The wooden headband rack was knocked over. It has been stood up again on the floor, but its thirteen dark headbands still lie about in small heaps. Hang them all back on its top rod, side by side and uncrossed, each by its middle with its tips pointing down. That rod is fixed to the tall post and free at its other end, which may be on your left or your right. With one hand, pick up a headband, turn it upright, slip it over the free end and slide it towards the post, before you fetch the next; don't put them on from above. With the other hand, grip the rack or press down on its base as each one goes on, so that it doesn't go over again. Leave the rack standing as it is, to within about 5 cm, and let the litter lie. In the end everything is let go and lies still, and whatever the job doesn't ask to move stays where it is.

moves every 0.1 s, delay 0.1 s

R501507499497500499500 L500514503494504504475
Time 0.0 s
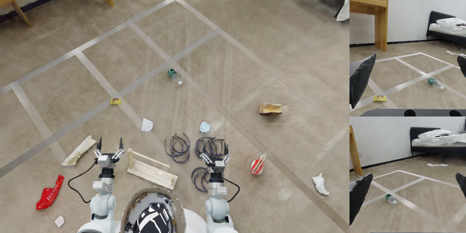C563 R553750346503488599599510498095e555764181 L429746350500492600600492500095e432766185

R502515499495499499500 L499528505489508508475
R503519499493499498500e534492499 L497530506488510511481e437491505
R504522499491498498500e544490501 L497529506487511511493e433488509
R500523498491497497500 L498529505487511511500
R502520498491498498500 L497527505488511510500
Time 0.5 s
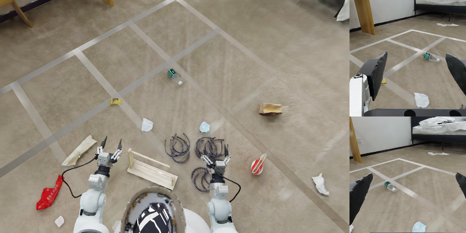C563 R554757346501498600600508499095e564762181 L430758352514510599599504486071e414763188

R503520499490498498500e525493503 L497525505489512510500
R503517499491498498500e528493505 L496524505489512510500
R501518499491498497500 L496524505489513510500
R502518499491498498500 L496523505490513509500
R503517499491498498500 L494523504490513509500
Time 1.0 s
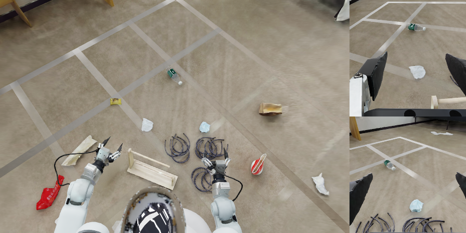C563 R556769345498517599600505501095e574759182 L430773355533536587589518459071e390757200

R503516499491498497500 L494523503490514509500e454472529
R502516499491497498500 L494522504490515509500e454468533
R502515499492497498500 L495524503490515508500
R504516499492498498500 L495524503491515507500
R503517498491498498500 L495523503491515507500
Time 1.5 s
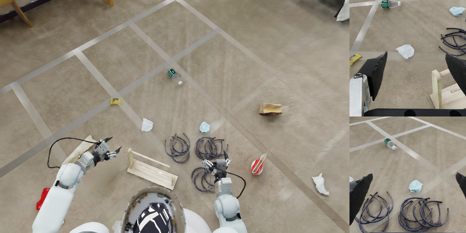C563 R557779344495533594600502505095e579759185 L429784356548556568571521433071e370744217

R504518498491498498500e519497512 L494522503491515507500e474470540
R504517498491497498500e523495513 L494522503492516507500e479474542
R504519498490497497500 L493523503491516506500
R504518498491497497500 L493523503491516505500
R504517499491497498500e524493516 L493522505492517505500
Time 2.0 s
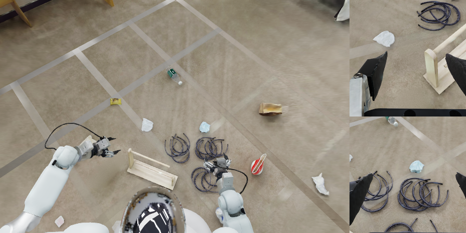C563 R558788343492549587600500509095e588758190 L428795357557571542545516412071e362734237

R505518498491498498500e529490519 L493521506493517504500
R505518498491497497500 L495521506492516503500
R503519497490497498500 L494521505492516503500
R505517498491497498500e537480525 L495520506493517502500
R505517497491497497500e543471529 L495520506492517501500
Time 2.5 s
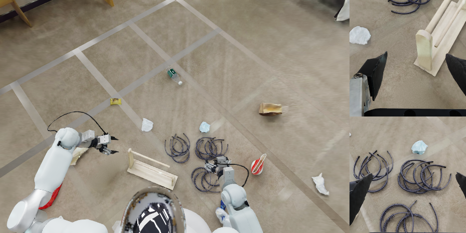C563 R560797341489563577599501513095e599754199 L426806358561579512513505401071e367738259

R506519497491497497500 L497521506492516500500e519498551
R505519497491496498500 L496521506492516500500e516486553
R506519497491497498500e530472531 L495521504492516501500
R507517498492497497500e527473530 L496519504493514500500
R505513498494498498500 L494515502494510501500
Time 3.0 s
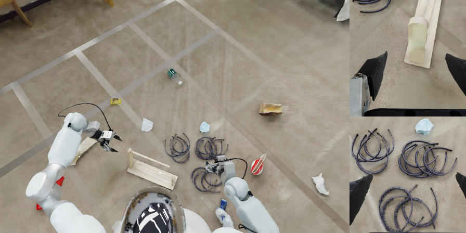C563 R562806339487575565598501519095e616742212 L428815359561578483481493402071e377735284

R504511499495499499500 L491513501495506502500
R503510499496499499500e512485516 L494511500497505501500
R504509499497499499500e514481517 L496510499497505501500
R504509499497499498500 L497508500497505501500
R503509499497499499500 L496508501498505502500
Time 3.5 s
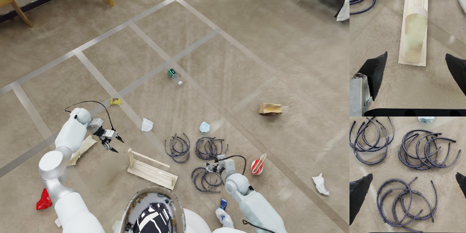C563 R563810339486580559598501521095e623734220 L428820360559575470469487406071e386723301

R502508499497499500500e509486513 L494510500498505502500
R502507498e511481515 L495508499498504501500
R504504500 L492505498498503503500
R502502499 L493502499
L496501500
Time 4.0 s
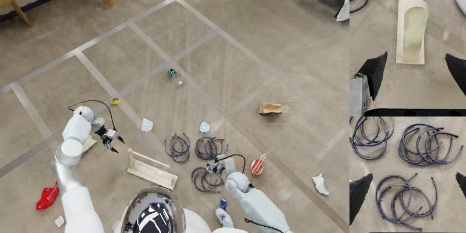C563 R563813338486582556597501522095e625730224 L427823360556575465464484408071e397717311

hold
Le496502497
Le495503496
Le495503496
Le495503496
R500513497494502498460 L509506496
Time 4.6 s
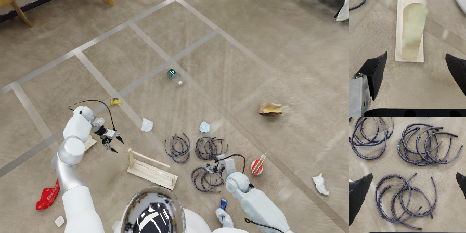C563 R564813338486582556597501522095e625730226 L427823359555576465464484408071e398716312

R499525495488503496460 L517512493
R495528496485504496460e504493553 L520517488
R500525497485503493460e505483562 L519518488
R503524498486503492467 L517519488
R501524498485504493478 L517521488
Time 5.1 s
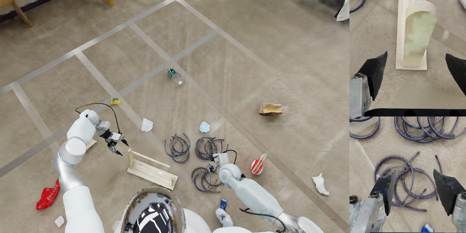C563 R563825335495593535599500515039e625730244 L434830357556576465464485408071e399717312

R499524497485504493491e488491557 L516523487
R501522500486503492500 L515522487e499512496
R501522499485503492500 L509514491e496508495
R500522499485504493500 L505504497
R502521500486504492500
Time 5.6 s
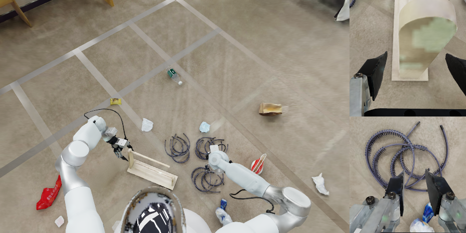C563 R561837332506600507599493508024e619727270 L441838352555575464463484409071e400721311

R503518500488503493500
R503513502492502495500
R504510502494502495500
R502510500495501496500
R500509500496500497500
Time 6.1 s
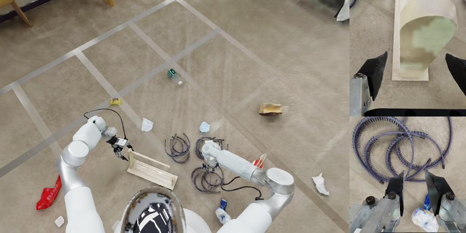C563 R562845331515598488599486505024e609724287 L441838352555575464463484408071e400721311

R501507500496501498500
R500507500496501498500e486493517
R501507501497500497500
R501507501497500497500
R500504500
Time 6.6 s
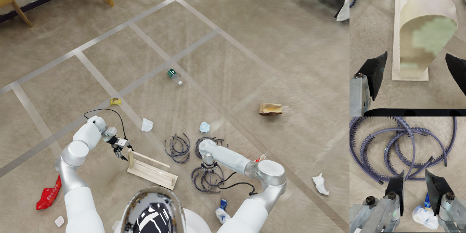C563 R561849330518597481598483504024e603723295 L440838352555575464463484408071e400721311

Le495501497
Re497494505 Le495501497
Re497494505
hold
hold
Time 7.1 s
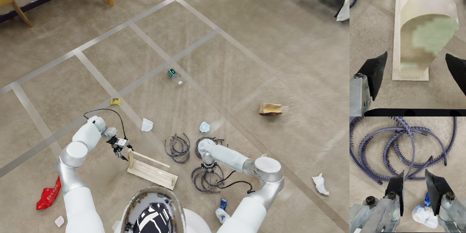C563 R562850330519596480598482504024e601721297 L440838352555575465463484408071e399722310

hold
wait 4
R503513499 L500499500501500500460
R506525498501500501500 L500499500501500500460
R508530494 L500499500500500500460
R508525494e491504506 L500500500500500500460
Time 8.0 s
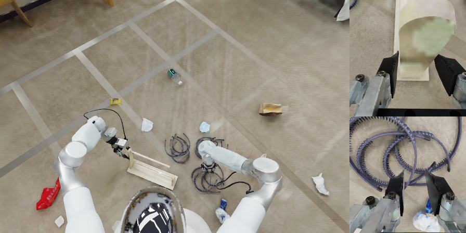C563 R562856330518597481598483504024e600723298 L441838352555576465463485408040e398721310

R505520496e489499509 L500500500500500500463
R506510499 L500500500500500500463
R505508499 L500500500500500500463
R503510499
R503511497e490496509
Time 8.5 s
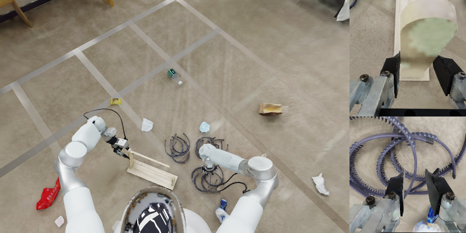C563 R564864329518597481598483504024e597725300 L440838352555576465463484408038e398721310

R503509497e489492511
R505506499
R504507499
R503508498
R502507498e491496507
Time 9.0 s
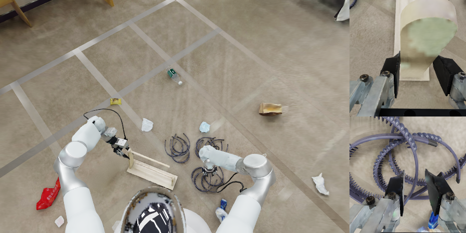C563 R565868328518597481598483504024e594724302 L440838352555576465463484408038e398721310

R502503499e492494507
R503500501
hold
hold
hold
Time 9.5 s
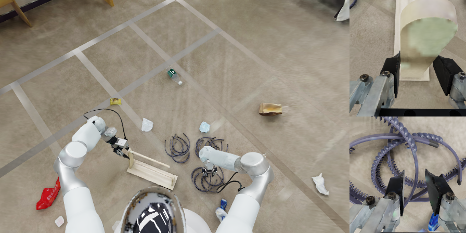C563 R565869327518596481598483504024e592723304 L440838352555576465463484408038e398721310

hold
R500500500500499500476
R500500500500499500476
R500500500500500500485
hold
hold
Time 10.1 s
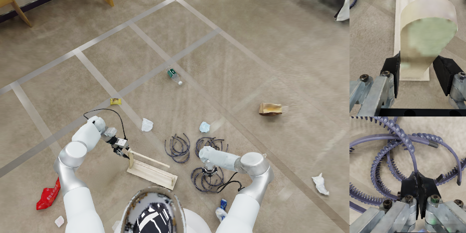C563 R565869327518597481598483504003e592723304 L440838352555576465463484408038e398721310

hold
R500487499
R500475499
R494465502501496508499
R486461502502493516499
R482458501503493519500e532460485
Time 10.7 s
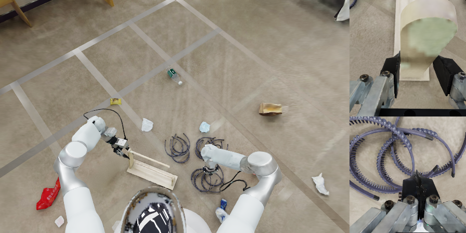C563 R564859328512598483599490508000e598716302 L440838352555576465463484408038e398721310

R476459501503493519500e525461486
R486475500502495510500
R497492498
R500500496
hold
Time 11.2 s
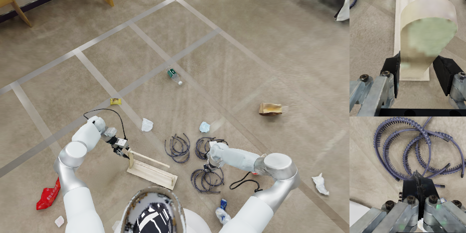C563 R557846329493599487598509515000e606704297 L440838352555576465463484408038e398721310

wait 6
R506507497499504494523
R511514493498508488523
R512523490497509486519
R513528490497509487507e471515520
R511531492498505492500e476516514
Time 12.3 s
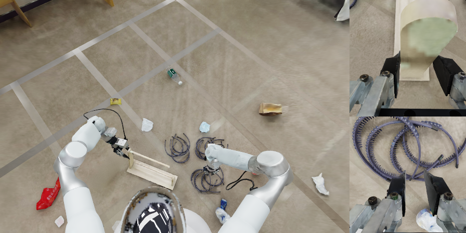C563 R562853325507598483600494504022e602708301 L440838352555576465463484408038e398721310

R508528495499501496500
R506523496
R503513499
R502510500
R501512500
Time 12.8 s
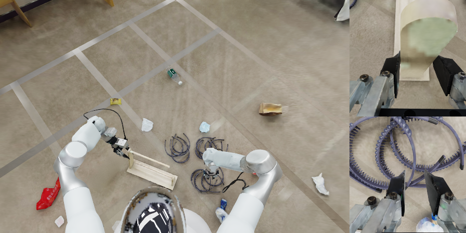C563 R565864323512598481599488501023e595715305 L440838352555576465463484408038e398721310

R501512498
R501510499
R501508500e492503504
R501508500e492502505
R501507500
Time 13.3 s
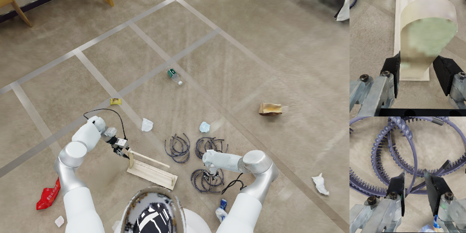C563 R565869322512598481599488501023e593718305 L440838352555576465463484408038e398721310

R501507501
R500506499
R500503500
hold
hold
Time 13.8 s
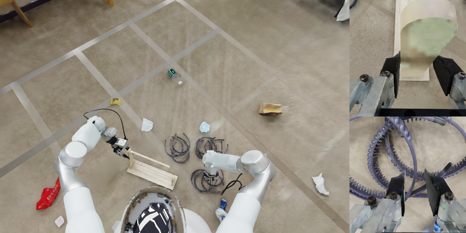C563 R565871321512598481599488501023e592719306 L440838352555576465463484408038e398721310

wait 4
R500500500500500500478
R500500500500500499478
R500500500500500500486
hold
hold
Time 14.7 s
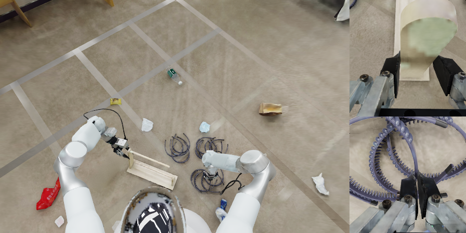C563 R565871322512598482599488501004e591719306 L440838352555576465463484408038e398721310

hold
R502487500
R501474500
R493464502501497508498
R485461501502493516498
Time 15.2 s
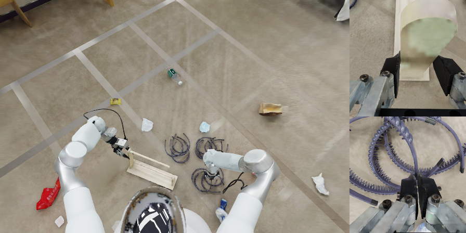C563 R565865322510598482599490502004e595714305 L440838352555576465463484408038e398721310

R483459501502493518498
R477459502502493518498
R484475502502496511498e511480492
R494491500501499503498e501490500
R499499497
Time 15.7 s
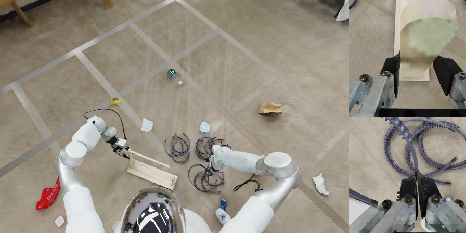C563 R558849324488598487598514512003e607701297 L440838352555576465463484408038e398721310

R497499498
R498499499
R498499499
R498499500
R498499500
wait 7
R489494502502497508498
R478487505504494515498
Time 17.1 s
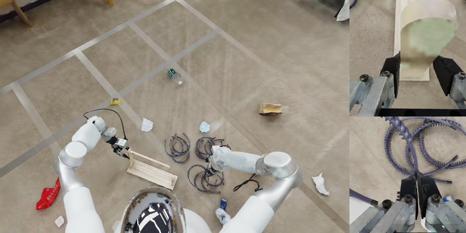C563 R557848324486598487598516514003e607700297 L440838352555576465463484408038e398721310

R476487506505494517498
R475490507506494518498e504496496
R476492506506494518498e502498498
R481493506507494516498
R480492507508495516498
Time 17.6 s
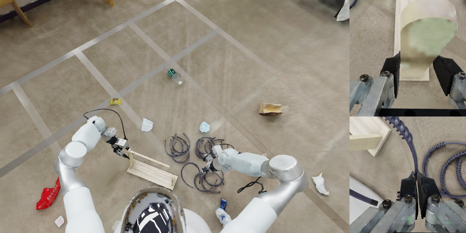C563 R543842327457590494586543529003e610700294 L440838352555576465463484408038e398721310

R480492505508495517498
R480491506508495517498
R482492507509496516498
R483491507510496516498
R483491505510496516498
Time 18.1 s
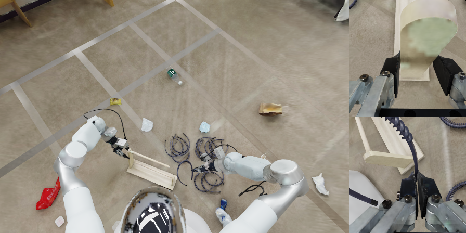C563 R531836330431573502565561545003e612705291 L440838352555576465463484408038e398721310

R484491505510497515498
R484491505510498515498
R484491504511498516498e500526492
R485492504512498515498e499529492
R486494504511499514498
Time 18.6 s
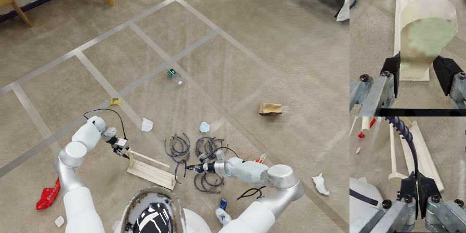C563 R521829332413548510544566562003e612715288 L440838352555576465463484408038e398721310

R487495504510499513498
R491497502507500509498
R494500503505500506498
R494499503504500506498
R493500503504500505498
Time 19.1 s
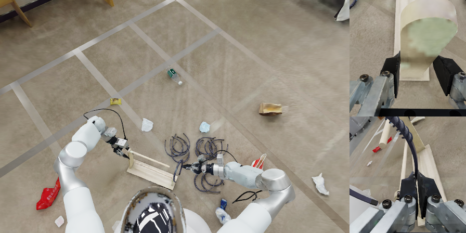C563 R515826333406530515531563572003e609725287 L440838352555576465463484408038e398721310

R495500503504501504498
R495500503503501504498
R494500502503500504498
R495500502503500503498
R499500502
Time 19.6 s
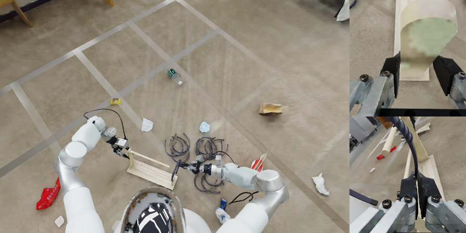C563 R511826335404521517526560575003e607730287 L440838352555576465463484408038e398721310

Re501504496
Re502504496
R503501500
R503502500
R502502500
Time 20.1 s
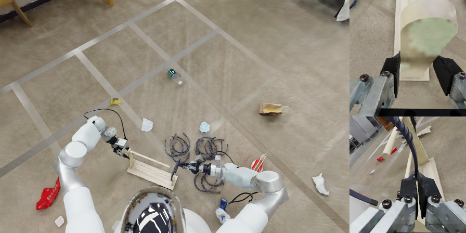C563 R511825335403520517526560576003e606732286 L440838352555576465463484408038e398721310

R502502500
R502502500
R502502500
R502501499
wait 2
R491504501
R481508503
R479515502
